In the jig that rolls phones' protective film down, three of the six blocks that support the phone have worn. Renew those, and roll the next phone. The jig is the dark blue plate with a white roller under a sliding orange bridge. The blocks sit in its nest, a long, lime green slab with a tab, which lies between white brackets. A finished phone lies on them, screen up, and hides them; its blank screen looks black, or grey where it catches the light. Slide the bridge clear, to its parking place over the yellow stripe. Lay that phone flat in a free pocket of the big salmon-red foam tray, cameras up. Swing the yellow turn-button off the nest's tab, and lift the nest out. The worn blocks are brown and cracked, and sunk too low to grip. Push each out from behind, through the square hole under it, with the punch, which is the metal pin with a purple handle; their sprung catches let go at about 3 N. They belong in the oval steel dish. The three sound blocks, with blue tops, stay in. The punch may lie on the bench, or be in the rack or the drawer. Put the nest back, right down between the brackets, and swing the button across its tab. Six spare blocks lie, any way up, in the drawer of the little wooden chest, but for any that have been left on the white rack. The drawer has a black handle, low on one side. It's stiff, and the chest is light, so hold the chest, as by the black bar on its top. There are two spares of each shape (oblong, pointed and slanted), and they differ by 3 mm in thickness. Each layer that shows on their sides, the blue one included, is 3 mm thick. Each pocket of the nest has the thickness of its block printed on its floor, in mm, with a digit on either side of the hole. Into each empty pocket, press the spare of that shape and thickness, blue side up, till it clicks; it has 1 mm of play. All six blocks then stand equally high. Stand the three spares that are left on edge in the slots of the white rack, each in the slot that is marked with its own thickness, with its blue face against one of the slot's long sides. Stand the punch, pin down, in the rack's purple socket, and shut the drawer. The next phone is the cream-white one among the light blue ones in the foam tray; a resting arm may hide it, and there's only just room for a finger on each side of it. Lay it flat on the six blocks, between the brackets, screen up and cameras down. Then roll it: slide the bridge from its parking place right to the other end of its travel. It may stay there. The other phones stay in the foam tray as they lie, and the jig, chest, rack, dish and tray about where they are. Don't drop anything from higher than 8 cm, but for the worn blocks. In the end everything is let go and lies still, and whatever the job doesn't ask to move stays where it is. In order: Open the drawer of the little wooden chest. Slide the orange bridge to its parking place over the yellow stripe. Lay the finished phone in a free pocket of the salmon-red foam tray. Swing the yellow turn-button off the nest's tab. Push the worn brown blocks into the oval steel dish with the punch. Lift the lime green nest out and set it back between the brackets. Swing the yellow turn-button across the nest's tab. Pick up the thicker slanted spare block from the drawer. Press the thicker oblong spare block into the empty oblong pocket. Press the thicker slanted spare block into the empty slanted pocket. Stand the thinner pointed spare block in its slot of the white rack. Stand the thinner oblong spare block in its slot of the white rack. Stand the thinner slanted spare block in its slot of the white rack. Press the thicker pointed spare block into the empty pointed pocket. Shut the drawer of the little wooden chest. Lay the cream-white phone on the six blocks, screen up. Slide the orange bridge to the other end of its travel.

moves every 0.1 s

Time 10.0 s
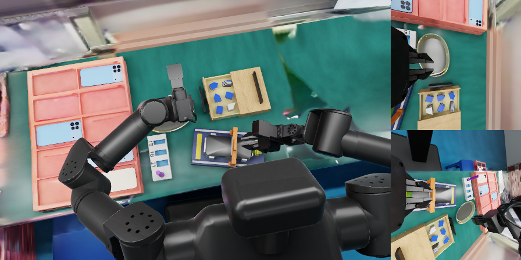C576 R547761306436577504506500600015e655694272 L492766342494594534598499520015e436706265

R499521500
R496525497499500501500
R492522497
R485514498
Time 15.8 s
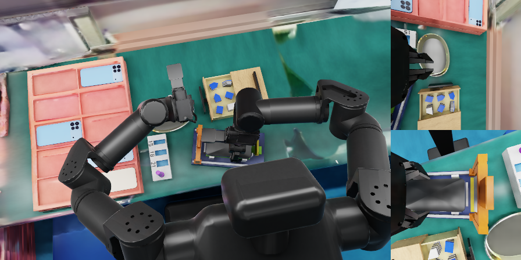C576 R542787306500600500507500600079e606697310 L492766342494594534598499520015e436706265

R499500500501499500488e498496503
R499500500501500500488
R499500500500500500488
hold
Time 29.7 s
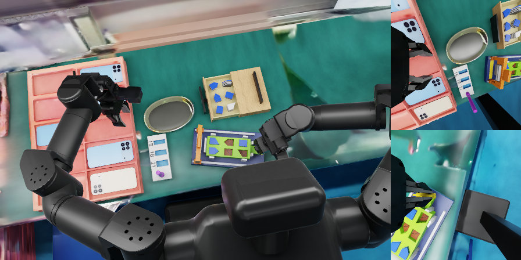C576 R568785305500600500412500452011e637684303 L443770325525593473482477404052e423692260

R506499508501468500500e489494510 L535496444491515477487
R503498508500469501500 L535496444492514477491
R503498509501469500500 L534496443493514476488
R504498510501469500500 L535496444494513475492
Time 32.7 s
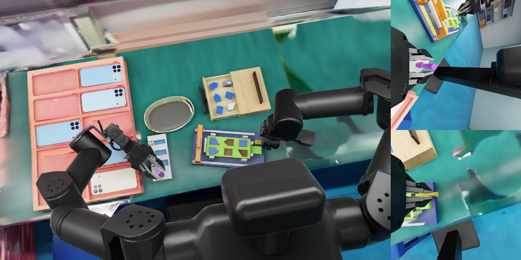C576 R571784311499600500482500402011e627679310 L475775279567550444436500423026e426704249

R502501499 L500500501501500500474
L500500500500500500485
L500501499500500500491
L500501499500501500491
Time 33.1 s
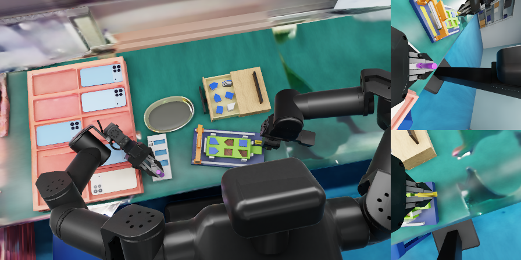C576 R571784311499600500482499402011e628679310 L475775279567550445436500423015e425704249

L500501500500501500491
hold
hold
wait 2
R500498501500496500500 L500492500
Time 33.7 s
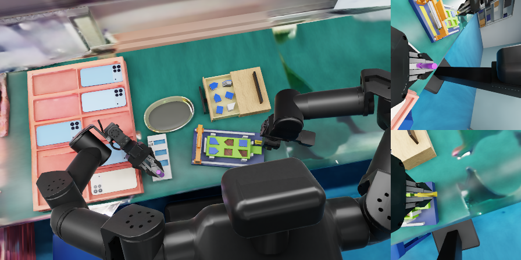C576 R571784311499600499482499402011e628679310 L475775279566550444436500423015e425703249

R500496502500493500500 L500484500
R501488502501495500500 L499478500
R500481502 L500475501
R497484502501499502520 L501474501
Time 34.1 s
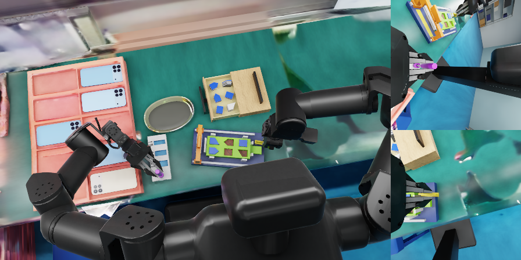C576 R571780311499600500488499401014e629676310 L474767279566550444436499424015e421698247

R494491501501499504520 L501474501
R490496497501499509533 L500476502
R486498496501498514523 L500478503
R485501492501498517533 L500487502
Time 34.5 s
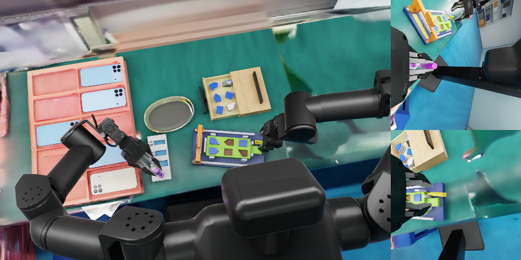C576 R566778311482598502490500401050e636675306 L474759279566550444436500424015e417693245

R484503488501498518523 L500494502
R483503486501497519532 L501497502e498493504
R482504487501497519521 L500497502e498493504
R487504488500498515515 L499498501
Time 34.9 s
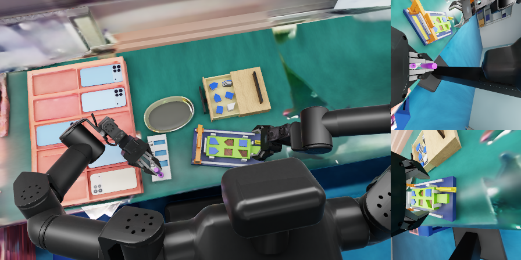C576 R557778307455589503494500400085e645677298 L475758279566550444435500424015e417691245

R492503490500499510505
R497502495500499505500
R500502497
hold
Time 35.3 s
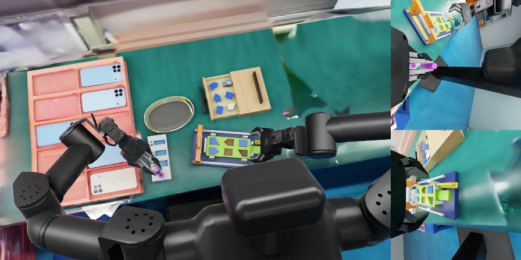C576 R556779305449586503495500400088e648678295 L475758279566550444436500424015e417691245

hold
hold
hold
R502508500500500499500
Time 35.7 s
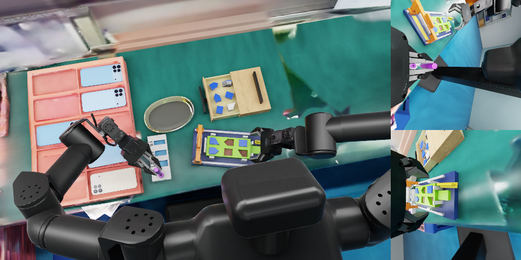C576 R556779305449586503495500400088e647678296 L475758279566550444436500424015e417691245

R503516499
R501521498
R500522498
R499519499
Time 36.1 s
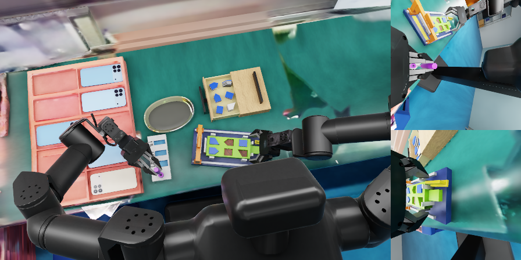C576 R557787305450587503495500400088e645681296 L475758279566550444436500423015e417691245

R498515499
R498508500
R499503499
R499500500500501500476
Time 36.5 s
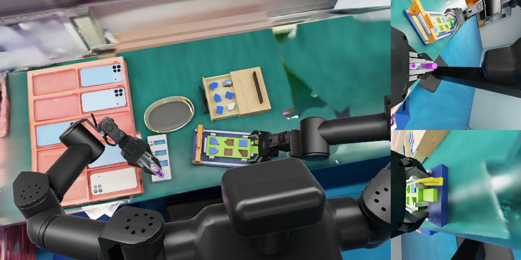C576 R557790305450587503494500400085e644683297 L475758279566550444436500423015e417691245

R499500500500501500476
R499500500500500500482
R499499500500500500488
R499499500500500500488
R499500500500500500488
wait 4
R499493500 L498499508498493502490
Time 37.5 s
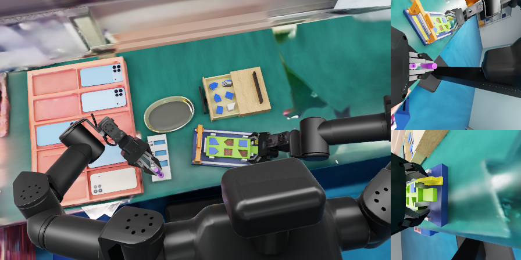C576 R556790305450587503494500400076e644683297 L475758280567550445437499422015e416690245

R499486500 L496497515497486504490
R499475501 L492495525494477506490
R500468501 L490493534492470507490
R497458502499500501490 L487493536491469506490
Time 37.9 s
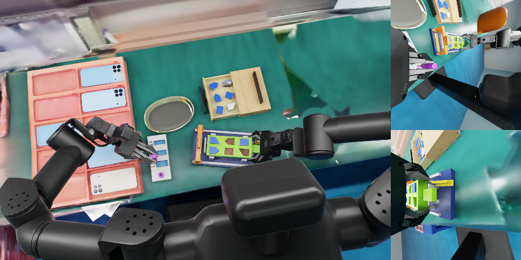C576 R557780304451587502494498400076e647678296 L471756292580551468470487405015e413685240

R496452504498501501490 L487492536491469504490
R487443510494506504490 L487492536489468502490
R481438513489510505490 L486491536489468499490
R472443519484515507490 L487491536489469497490
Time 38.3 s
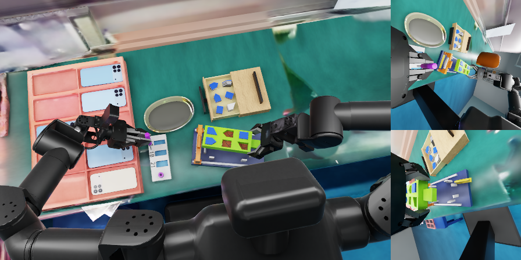C576 R551758305447584493483481403076e649670297 L466752308587549501518470406015e411679236

R467450522479519508490e491495511 L487492535488470496490
R466462523477521508490e488502512 L487492535488470493490
R466470521477522509490 L487491536488470491490
R469480519476521508490 L487493535488471489490
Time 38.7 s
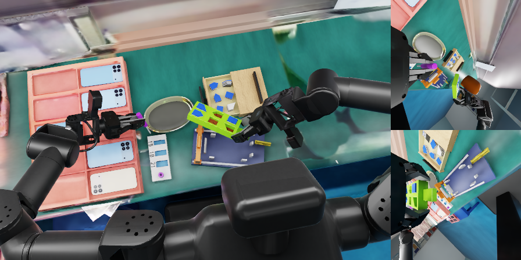C576 R536743311434573482460446426076e644670301 L460748324585541533551451430015e410678234

R470483519475521508490 L487493534489472487490
R471487518475521507490 L488495534489473484490
R471490517474521507490 L490495534490473483490
R472492516473520507490 L493497534491474481490e504516501
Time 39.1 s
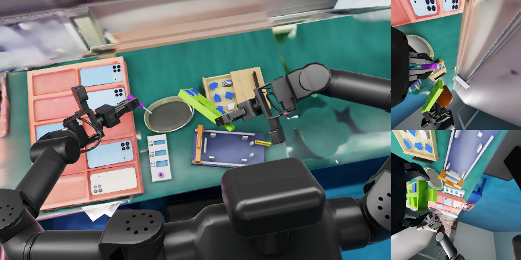C576 R523737318421557479451419468076e638675305 L455745339573529562559428464015e411680235

R474494516473520507490 L495497533493476480490e506519502
R474497515473519507490e489523501 L503504523494482483490
R475499513473518506490e488525499 L509507515496487487490
R474499513472518507490 L519511505498494493490
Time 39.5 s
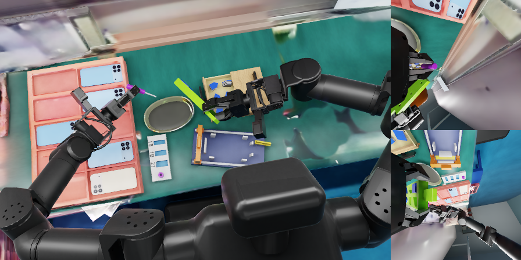C576 R512734323410541483457412518076e633683305 L456746348560519578549414483015e413686236

R475499514471517507490 L526514497
R476501513471516507490 L518511496
R476501513471516508490 L510506497
R477503512471515508490 L503502499
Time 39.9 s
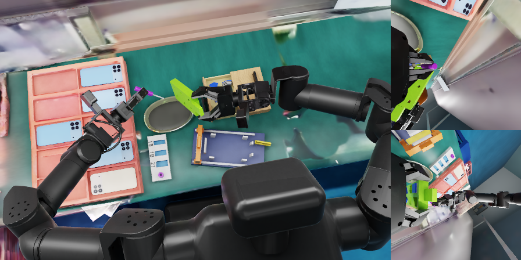C576 R502734329404525491475426563076e627692305 L461749348560518578548414483015e414689236

R477504512470514508490 L503502499
R477505512470514509490e483531489 L503502499
R477506512470514510490e482532486 L502501499
R478509511470513511490 L502501499
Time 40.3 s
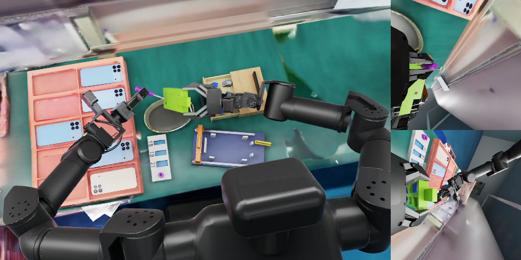C576 R492736334401510503499461592076e619703301 L461749347560518578548414483015e414689236

R479511512470512511490 L502501499
R481516510473511510490
R483520508477509509490
R490525504487505506490
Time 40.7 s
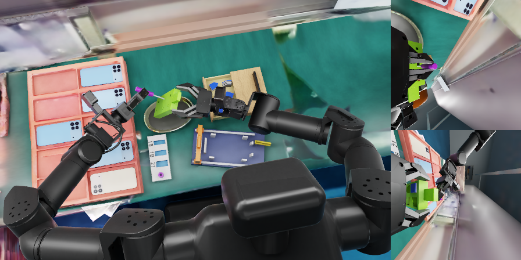C576 R485744338401501515515498599076e610713295 L461749347560518577548414483015e414689236

R496528501496502503490e480519483
R500526502e484515486
R501521502
R501509502
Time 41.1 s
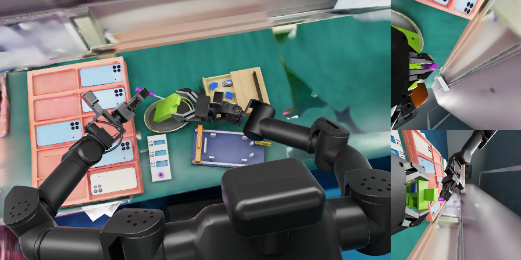C576 R484754338401500517517501599076e603719291 L462749347561518577548414483015e414689236

hold
R500497501
R500497501
R500497501
R500498501
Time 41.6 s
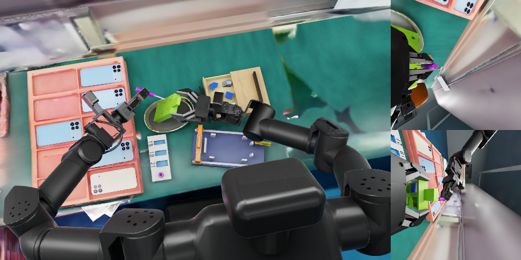C576 R484754338401500517517500599076e603719290 L462749347561518577548414483015e414689236

hold
hold
R500501500
R500504500
R500504500
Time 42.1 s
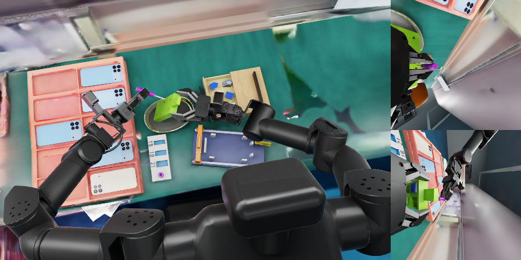C576 R484754339401500517517500599076e602719290 L462749347561518577548414483015e414689236

R500505499
R500506499
R500506499
R500506499
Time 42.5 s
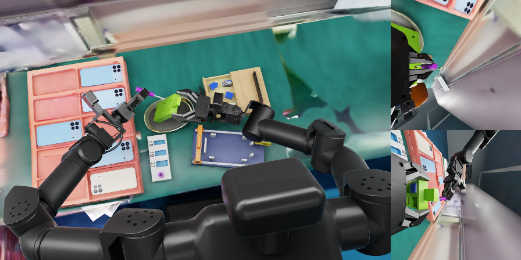C576 R484756339401500517517500599076e601720290 L462749347561518577548414483015e414689236

R500507499
R500506499
R500506499
R500500500
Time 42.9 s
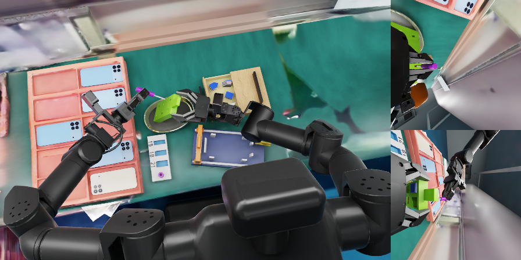C576 R484756339401499517517500599076e599720289 L462749347561518577548414483015e414689236

R500500500500500500490
hold
hold
hold
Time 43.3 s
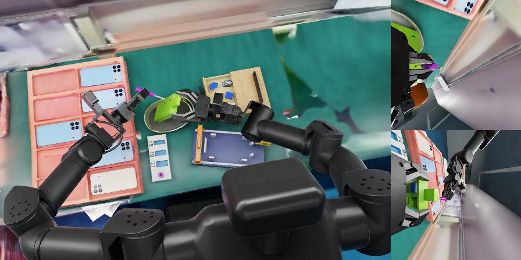C576 R484756339401499516516499599076e599720290 L462749347561518577548414483015e414689236

hold
L502502500
L504503500501499499490
L505503500501499498490
L506504498500499498490
L506504499500499498490
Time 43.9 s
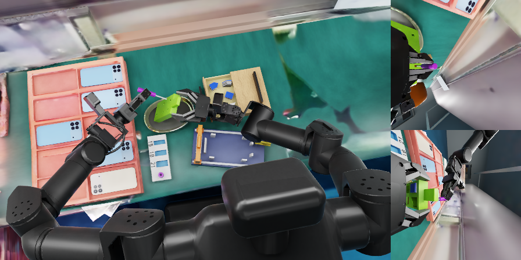C576 R484756339401498516516499599076e599720289 L463750347560516578546413482015e415691236

L506504498
L506503499
L506503499
L507504499
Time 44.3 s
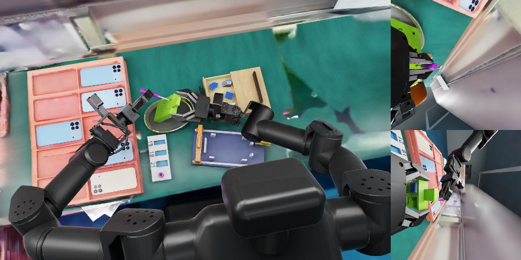C576 R484756339401498516516499599076e599720289 L465752347560516578546413482015e415692237

L506504499
L504502499
L502501499
hold
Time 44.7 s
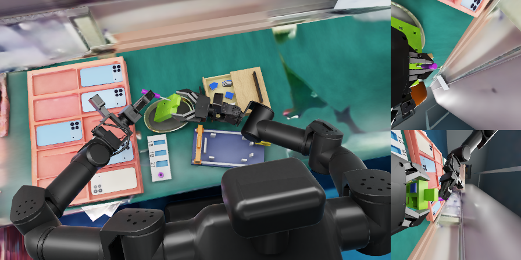C576 R484756339401498516516499599076e599720289 L467752347560516578545413483015e416692237

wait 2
L504502499
L506503498500500499490
L508504497
L511506496
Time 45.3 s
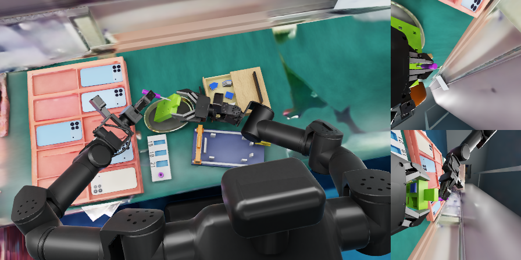C576 R484756339401498517517500599076e599720289 L467753347559515579546413482015e416693237

L514507495498502499490
L516509494497502499490
L513507495
L511506495
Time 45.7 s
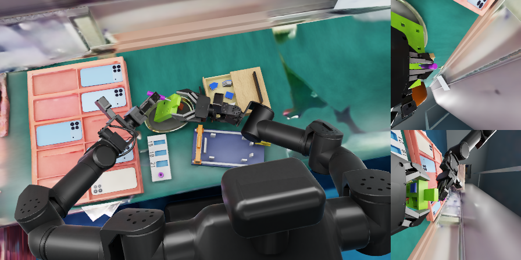C576 R484756339401498517517500599076e599720289 L471755346560516579545412483015e417695237

L510505495499502499490
L509505495
L508505495
L507504495
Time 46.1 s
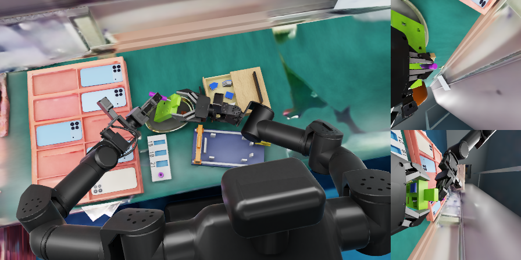C576 R484756339401498517517500599076e599720289 L472755346560516578545412483015e417695237

L506503496
L505503496
L505503496
L505503496
L505503496
L505503496
L498499498500501500490
L490494501
L481490504500499500490
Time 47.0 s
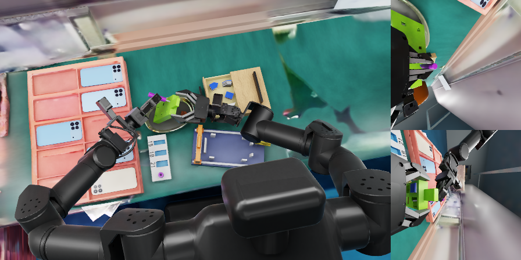C576 R483756338401498516516500599076e599720289 L471755345561516578544412484015e417694237

R502500503 L474485508
R502500503 L477494507
R502500503 L480504506
R502500503 L483519505
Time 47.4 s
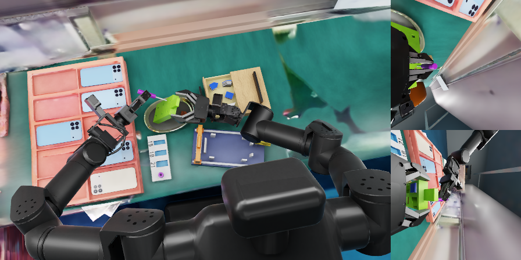C576 R483756338401498516516500599076e599720289 L462755347560516578545412483015e416693238

R502500503 L484527505
R502500502 L488525503
R502500502 L490518503
R501500502 L495509502
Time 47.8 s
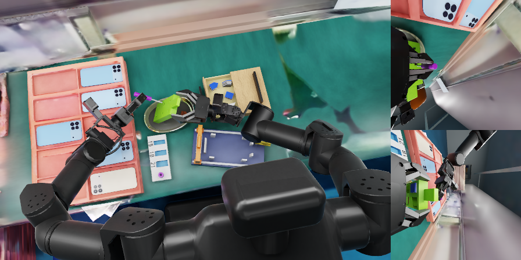C576 R484756338401499516516500599076e599720289 L457763348560516579545412484015e419698241

L498503501
hold
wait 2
L502502501
L503504501500502500490
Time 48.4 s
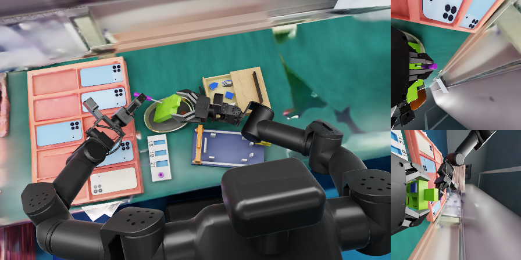C576 R484756339401499516516500599076e599720289 L458764348560516578545412483015e420698241

L503503500
L502502501
L504503500
L504504499
